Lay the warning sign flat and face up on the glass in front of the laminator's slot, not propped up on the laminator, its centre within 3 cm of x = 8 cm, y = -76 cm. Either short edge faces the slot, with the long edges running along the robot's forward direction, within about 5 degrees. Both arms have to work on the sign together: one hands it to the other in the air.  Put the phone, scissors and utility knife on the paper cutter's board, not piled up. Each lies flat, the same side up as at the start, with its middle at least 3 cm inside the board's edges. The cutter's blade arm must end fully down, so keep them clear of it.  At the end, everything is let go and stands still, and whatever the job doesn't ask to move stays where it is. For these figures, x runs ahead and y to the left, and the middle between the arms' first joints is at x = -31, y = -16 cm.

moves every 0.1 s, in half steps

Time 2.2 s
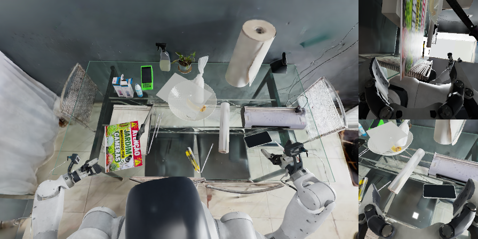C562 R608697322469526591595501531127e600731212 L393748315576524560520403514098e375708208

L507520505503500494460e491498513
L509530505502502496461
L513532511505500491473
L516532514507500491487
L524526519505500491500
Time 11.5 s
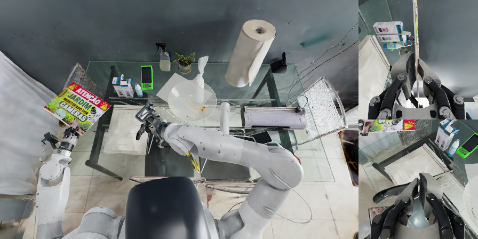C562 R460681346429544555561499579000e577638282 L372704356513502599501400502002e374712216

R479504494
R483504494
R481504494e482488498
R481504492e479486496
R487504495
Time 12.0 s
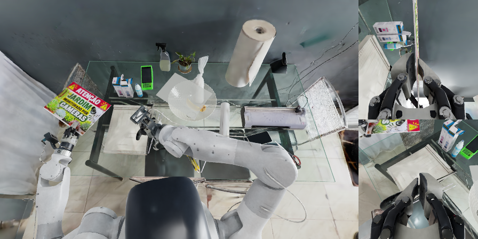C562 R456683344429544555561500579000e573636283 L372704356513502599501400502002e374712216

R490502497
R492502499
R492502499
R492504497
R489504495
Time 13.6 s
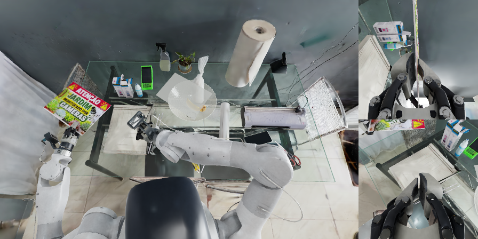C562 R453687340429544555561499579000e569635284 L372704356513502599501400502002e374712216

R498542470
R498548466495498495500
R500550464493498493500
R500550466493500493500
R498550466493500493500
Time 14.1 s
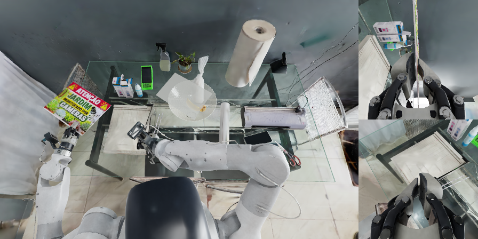C562 R452697332431550553560499580000e568636285 L372704356513502599501400502002e374712216

R498552466493500493500
R498550468495500493500
R498552470495500493500
R498554470493500493500
R499554472493500493500
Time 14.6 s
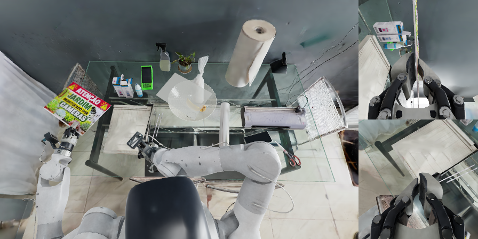C562 R452709325434556551560499580000e563638288 L372704356513502599501400502002e374712216

R499554472493500493500
R501556474493500495500
R501556474495500495500
R501558476495500493500
R499558478493500493500
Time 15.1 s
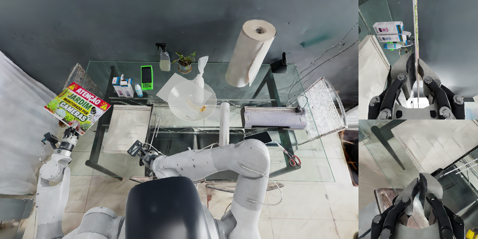C562 R452722319437561548560499580000e558642292 L372704356513502599501400502002e374712216

R500558480493500493500
R502558482493500493500
R502558484493500493500
R502558486495500493500
R501558488495500493500
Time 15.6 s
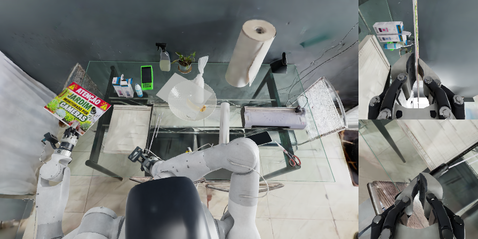C562 R451736314441567545560500580000e552647295 L372704356513502599501400502002e374712216

R501558488493502493500
R501556490495502493500
R501556492495500493500e469518508
R501550494495500495500
R502544496
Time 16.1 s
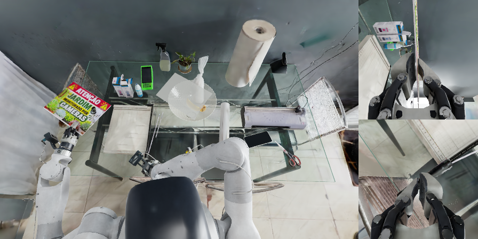C562 R451748312444572542560499580000e546652298 L372704356513502599501400502002e374712216

R502532498498500496500
R500500500500500500500
R500500500
R498504504
hold
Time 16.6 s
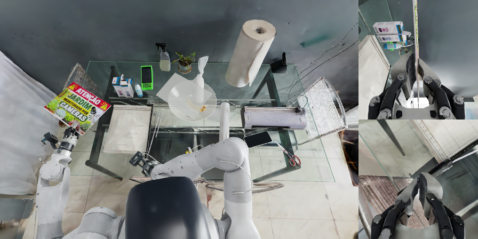C562 R452749312444572542560500580000e546652298 L372704356513502599501400502002e374712216

R500494502
R500496502
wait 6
R500488502
R502476502
R518452514500504498514
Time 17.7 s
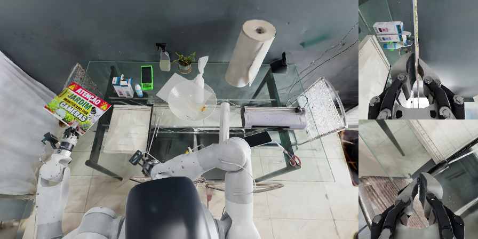C562 R453745313445572542561499579001e548649296 L372704356513502599501400502002e374712216

R535436524498510498509
R553426542498516498518
R568430548498518498511
R573428554500520498520
R575430554500522498514
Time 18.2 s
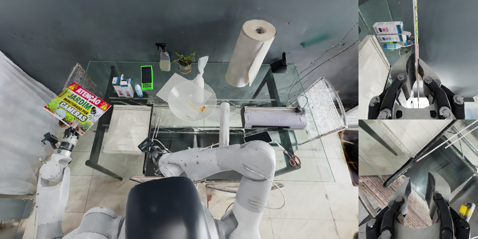C562 R468728323454575548572499569028e563639288 L372704356513502599501400502002e374712216

R575432554498522498521
R575434554498520498515
R556448544500516498513
R538462532502512500506
R520484514
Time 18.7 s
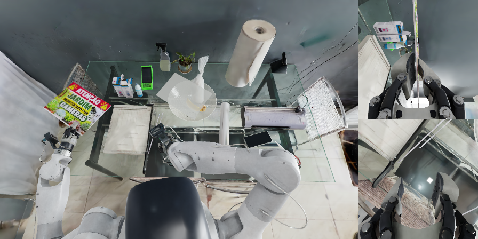C562 R482716332462576553581499559050e573633280 L372704356513502599501400502002e374712216

R509494507
hold
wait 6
R507500509498502500500e502500500
R526502533496510500500e508504499
R556502568492522503500e516508500
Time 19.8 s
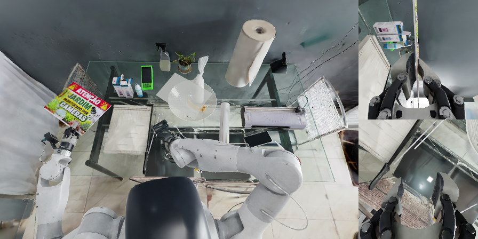C562 R486716337465577553584501554050e575633279 L372704356513502599501400502002e374712216

R590504598489534505500e526512499
R629508620487544506500e534516498
R668514629485552508500e540520495
R709522630483558508500e546524495
R748530620483562508500e549528492
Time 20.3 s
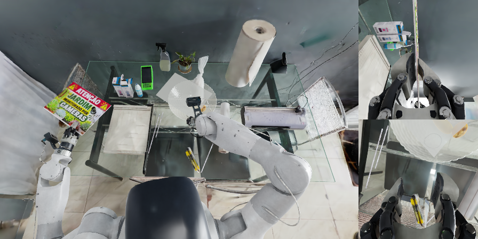C562 R526718367483583553598511514050e584638277 L372704356513502599501400502002e374712216

R781536598483564508500e551530490
R812542566483566508500e553534486
R830546528485568506500e554536483
R702530504492542501500e531522490
R699530480492538499500e529522489
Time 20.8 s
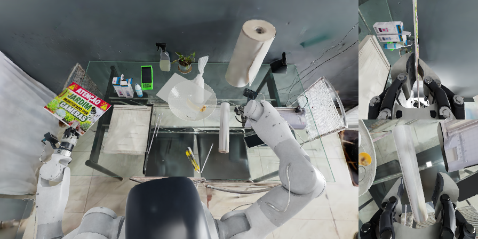C562 R591726377503588547593515466050e596645274 L372704356513502599501400502002e374712216

R752534450488546501500e537530486
R702530456490538499500e531526488
R684524438490534497500e527524487
R714522406490538497500e532528482
R758526367487548493500e539534475
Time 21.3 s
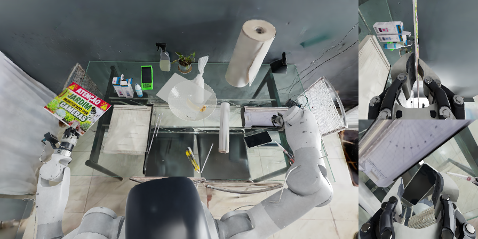C562 R646733359517592534575510434050e604651270 L372704356513502599501400502002e374712216

R715516364487540491500e532530478
R673506375489532491500e526526481
R632502390489526493500e520522484
R595500416491518495500e515518488
R555500451496510496500e509510493
